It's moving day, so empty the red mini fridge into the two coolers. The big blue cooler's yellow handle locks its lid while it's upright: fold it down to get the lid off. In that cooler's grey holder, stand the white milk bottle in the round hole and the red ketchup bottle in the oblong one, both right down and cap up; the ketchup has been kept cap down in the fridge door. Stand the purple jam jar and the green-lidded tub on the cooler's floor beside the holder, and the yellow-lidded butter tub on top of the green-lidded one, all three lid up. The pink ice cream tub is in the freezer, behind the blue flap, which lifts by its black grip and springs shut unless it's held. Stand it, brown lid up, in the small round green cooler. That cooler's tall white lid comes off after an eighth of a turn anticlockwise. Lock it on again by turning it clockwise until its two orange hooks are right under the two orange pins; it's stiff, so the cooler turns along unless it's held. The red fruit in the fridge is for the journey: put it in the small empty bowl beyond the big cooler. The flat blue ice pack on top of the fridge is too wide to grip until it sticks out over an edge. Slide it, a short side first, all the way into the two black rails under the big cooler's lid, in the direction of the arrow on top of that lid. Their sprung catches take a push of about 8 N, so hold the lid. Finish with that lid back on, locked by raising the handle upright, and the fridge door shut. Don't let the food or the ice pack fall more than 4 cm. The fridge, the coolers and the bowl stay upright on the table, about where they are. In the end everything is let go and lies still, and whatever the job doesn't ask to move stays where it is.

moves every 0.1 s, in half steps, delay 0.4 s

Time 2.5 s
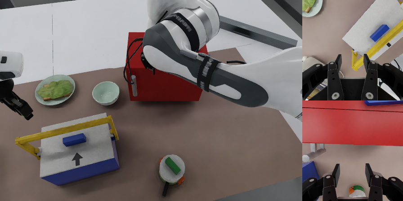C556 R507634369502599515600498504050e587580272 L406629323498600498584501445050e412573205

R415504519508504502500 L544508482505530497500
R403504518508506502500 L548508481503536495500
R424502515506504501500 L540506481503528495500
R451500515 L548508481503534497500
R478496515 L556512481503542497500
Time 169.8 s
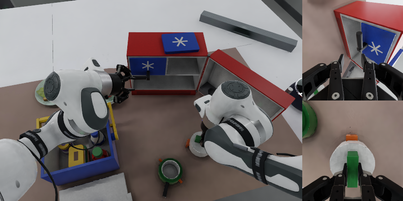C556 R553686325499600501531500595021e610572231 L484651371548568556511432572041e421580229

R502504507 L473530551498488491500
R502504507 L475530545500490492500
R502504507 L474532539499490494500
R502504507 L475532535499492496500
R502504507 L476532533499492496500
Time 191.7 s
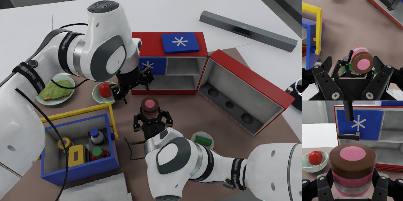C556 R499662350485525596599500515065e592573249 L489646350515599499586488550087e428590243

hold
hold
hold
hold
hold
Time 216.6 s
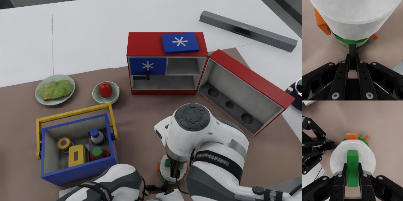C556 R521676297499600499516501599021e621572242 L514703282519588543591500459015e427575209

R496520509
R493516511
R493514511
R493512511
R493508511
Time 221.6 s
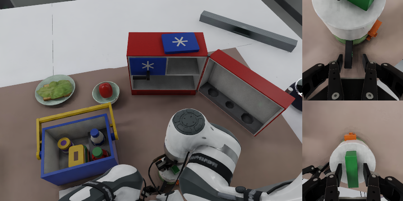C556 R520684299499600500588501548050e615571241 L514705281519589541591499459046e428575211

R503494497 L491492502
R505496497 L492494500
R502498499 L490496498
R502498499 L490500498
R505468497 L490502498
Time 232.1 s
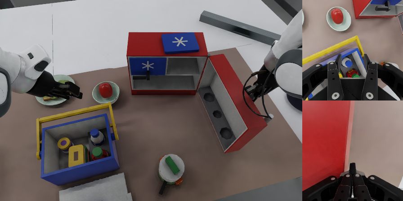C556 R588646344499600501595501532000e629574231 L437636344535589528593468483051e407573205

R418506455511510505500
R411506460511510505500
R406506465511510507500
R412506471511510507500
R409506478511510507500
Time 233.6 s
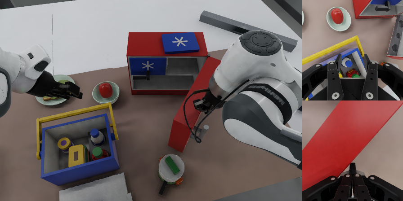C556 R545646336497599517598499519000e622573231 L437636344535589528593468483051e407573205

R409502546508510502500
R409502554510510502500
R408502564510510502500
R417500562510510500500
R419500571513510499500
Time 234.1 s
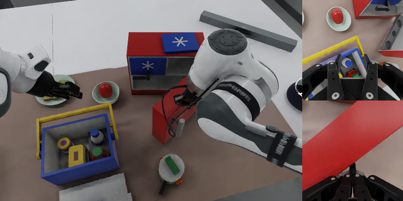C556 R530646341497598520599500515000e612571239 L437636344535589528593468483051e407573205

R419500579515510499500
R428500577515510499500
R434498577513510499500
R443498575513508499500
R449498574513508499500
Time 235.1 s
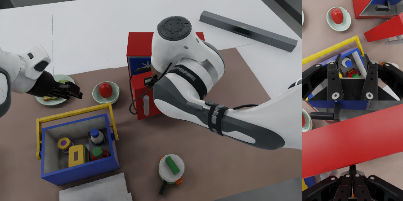C556 R508647360498596527600501506000e594574257 L437636344535589528593468483051e407573205

R469496585513510497500
R473496586513510497500
R481496570511508497500
R490496551509506498500
R498496534507506498500
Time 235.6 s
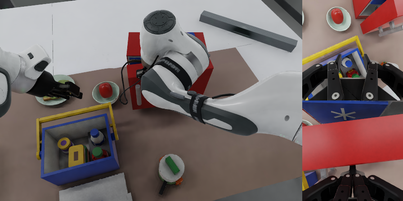C556 R502647370498595531600501503000e587577264 L437636344535589528593468483051e407573205

R504494526505506497500
R508474502505504497500
R511454482505504497500
R511428480
R513410479
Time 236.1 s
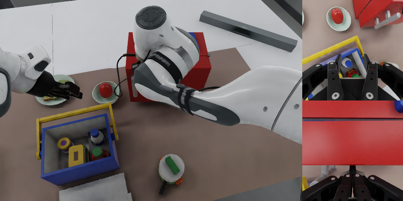C556 R499647376498594533600501501000e583580268 L437636344535589528593468483051e407573205

R531406493505502497500
R545410509505500497500
R565440528507498496500
R582468543509494496500
R589488548509494496500
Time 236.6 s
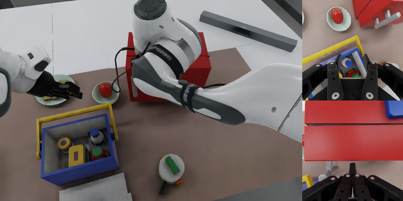C556 R499636375499594534600502500000e584579267 L437636344535589528593468483051e407573205

R591498549511492497500
R590504544513492497500
R590504538513492497500
R590504534513492499500
R591502532513492499500
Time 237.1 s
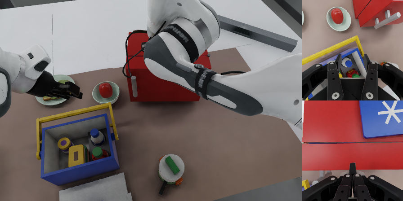C556 R511628385499592539600501500000e588578267 L437636344535589528593468483051e407573205

R589502532513492499500
R589502532511492498500
R589502532511490498500
R585502531511490498500
R585504531512490501500
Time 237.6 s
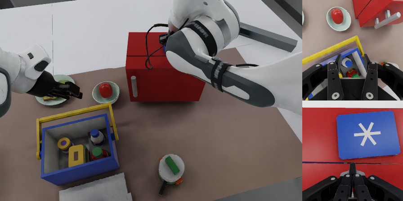C556 R526628396498589545600501503000e592577266 L437636344535589528593468483051e407573205

R581504530510492500500
R576504525510492502500
R555504511505492503500
R544504505505492503500
R537504501503492503500
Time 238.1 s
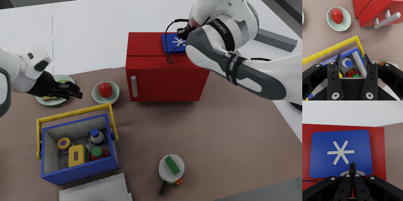C556 R541627407498585552600499506000e596576266 L437636344535589528593468483051e407573205

R533504500503494503500
R531504499503494503500
R527504498503494503500
R522504495503494503500
R520506495503494503500
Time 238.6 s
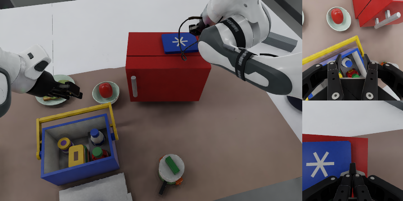C556 R551627413497583555600499507000e598576267 L437636344535589528593468483051e407573205

R518506494501494502500
R518506494501494504500
R516506494501494504500
R513506491
R507508489
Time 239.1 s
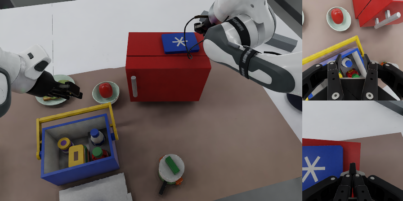C556 R555627416497582557600498508000e599576267 L437636344535589528593468483051e407573205

R503508486
R501508486
R501506486
R501506486
R504506484
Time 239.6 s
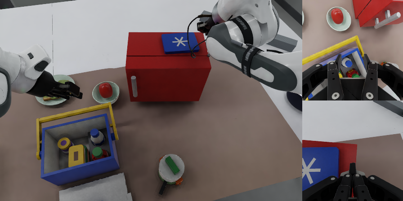C556 R557627417496582557600499509000e599576267 L437636344535589528593468483051e407573205

R504502484
R501498486
R498496489
R497498495
hold
R499502504
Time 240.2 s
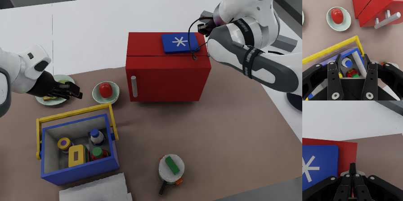C556 R557628416494582557599500511000e600575267 L437636344535589528593468483051e407573205

R501502506
R501502506
R499502506
R499500506
R499500506
R499500506
R499500506
R494522507
R490542508
R484552506
R480552505
R487534503
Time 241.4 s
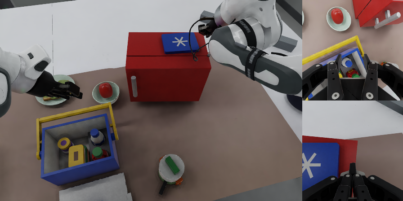C556 R557628415494582557599500511000e600575266 L437636344535589528593468483051e407573205

R492516500
hold
hold
hold
hold
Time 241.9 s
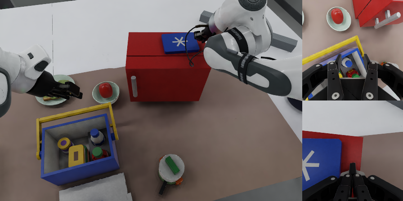C556 R555636416493582556599500513000e599576268 L437636344535589528593468483051e407573205

R478500497
R457500498
R439500498
R430500501
R426500507
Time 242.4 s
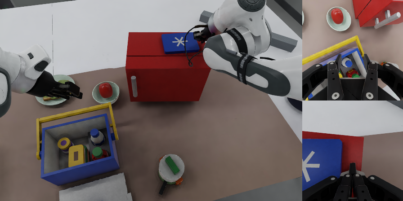C556 R554636416493582557599501511000e598576268 L437636344535589528593468483051e407573205

R423502512
R422504514
R423508512497502495500
R421510512497502495500
R421510512497502495500
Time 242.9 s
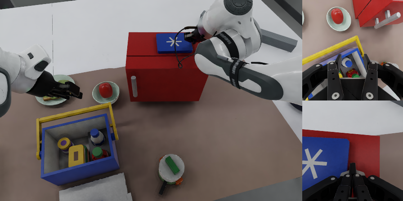C556 R542635414492581558599502512000e596577269 L437636344535589528593468483051e407573205

R421510512497504495500 L506498526499494485500
R421510512498504493500 L512496552499490471500
R421510512498502493500 L516496578500486459500
R419512511497502495500 L513504600500486457500
R419512511497502495500 L512512610500486457500
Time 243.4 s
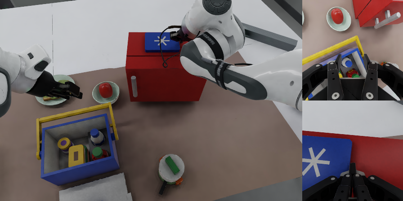C556 R529634414491581558599502512000e592579272 L438636344536589529593467483051e408573207

R419512511497502495500 L514514612500486459500
R419510511497502495500 L514514610502488457500
R419508511497504495500 L515512609504488458500
R419508511499504496500 L513510606504488458500
R419508513499502494500 L512510604506486458500
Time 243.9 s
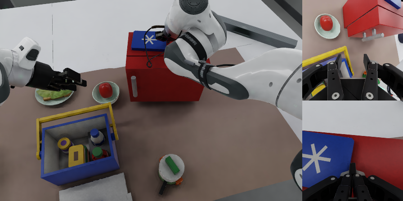C556 R515635414492581558599502512000e586583277 L442633356558575534580440495051e411575215

R439508512 L514512602506486456500
R462506513 L517514601506486456500
R483504512 L517516599509486455500
R493502511 L515516598509486455500
R507470506 L515518598511486455500
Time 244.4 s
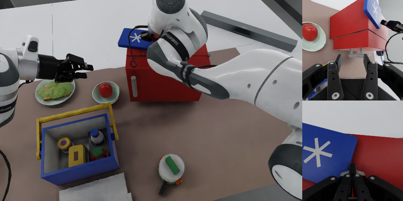C556 R502635414492582557599502512000e580587281 L447633372573555541559419502051e416580228

R517442504 L513518598510484457500
R516444504 L504518575509488469500
R524450477499494496500 L503518571509488471500
R531460450495486495500 L503514571509488469500
R534470438493484494500 L500514566511488472500
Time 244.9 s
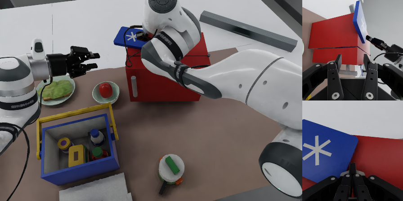C556 R501634415493582557599501511000e578589282 L453633387581530550532405505051e418586239

R538484412489480493500 L500520566510488474500
R539498392487476493500 L499522565510488474500
R539510380487472495500 L498520567511486472500
R533512399489476495500 L495520556509488480500
R533512399490476498500 L488520542507492487500
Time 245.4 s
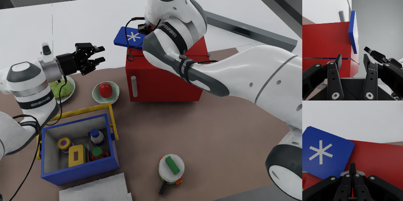C556 R503625411492581558599499515000e581586279 L457634396582513556513401504051e420591246

R533514397490474498500 L482516531508494494500
R533516391490472498500 L477512525507494496500
R530512411492476498500 L478510523507494498500
R529512406492476498500 L478514522507496498500
R528514400492474498500 L483516519504496499500
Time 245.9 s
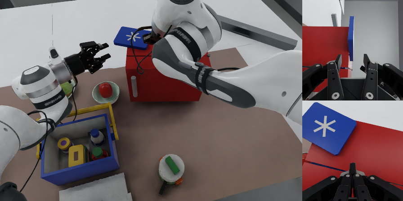C556 R507626396488585551596497527000e588578268 L459635402580503560501400503051e420595251

R526516391492472498500 L490514514
R524512411494478499500 L498508508
R525512407494476499500
R522514402494474499500 L502496499
R520518392494470499500 L500494498
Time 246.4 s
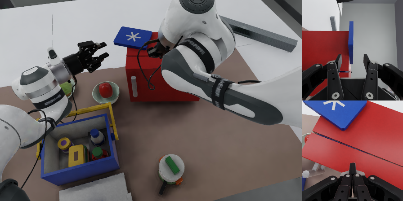C556 R509628381484588545592496540000e595574259 L456637404579501562500400501051e420596252

R517514412496476501500 L499496498
R512514406496476501540 L499498496
R509516401494474499540 L499500496
R506520392492472498540 L499500496
R507516411494476499536 L499500496
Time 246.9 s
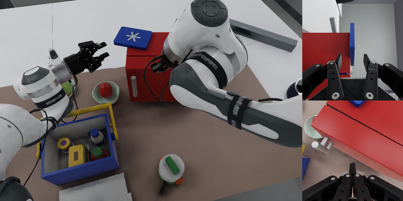C556 R511631366481590540585495552000e601572250 L457637405579500562500400500051e419598253

R501518410494476499523 L499500496
R494520404494474499511 L499500496
R486524396492470498500 L499500496
R492520414494476499500 L499500496
R487522419494476499500 L499500496
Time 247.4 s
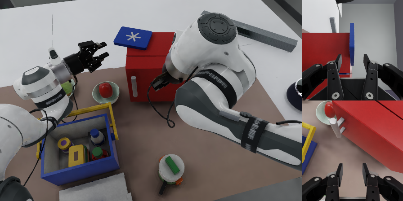C556 R510633352478591535578495563050e606571243 L457637405579500562500400500051e419598253

R479526419495476497500 L499500496
R468530412495474497500 L499500496
R474524428496478499500
R472526429496478499500
R467528430496476501500
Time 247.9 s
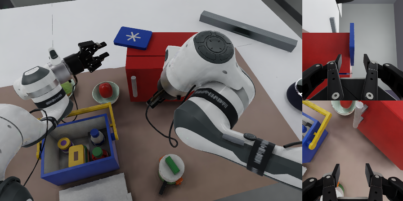C556 R504638339476592530569495573050e608571239 L457637405579500562500400500051e419597253

R458532426496472501500
R467526441498478501500
R463530442498476501500
R457536440498474501500
R448542434496472501500
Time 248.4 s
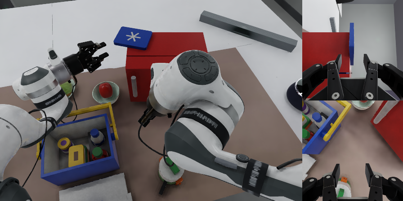C556 R497643327475594525559494581050e608571238 L456636404579500562500400500051e419597253

R459536447496478501500
R457540446496476501500
R456542444496474501500
R450548436496472501500
R459538449498478501500
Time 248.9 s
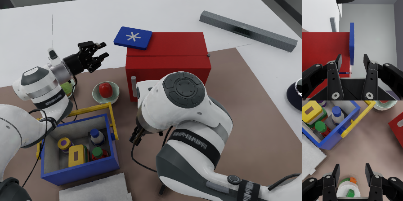C556 R489648316473594521548494588050e606571238 L457636404579500562500400501051e419597252

R457540446498476501500
R456542444496474501500
R452548437495470503500
R461540449495476503500
R461544447495476503500
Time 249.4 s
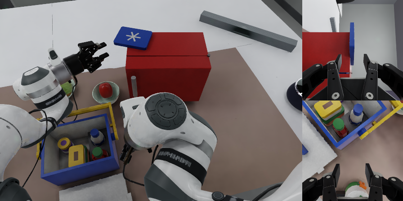C556 R481655306472594517536494593050e603571240 L457636404579500562500400501051e419597252

R458546445496474501500
R452550437496470501500
R461540449498476501500
R459542449495476503500
R455544446495474503500
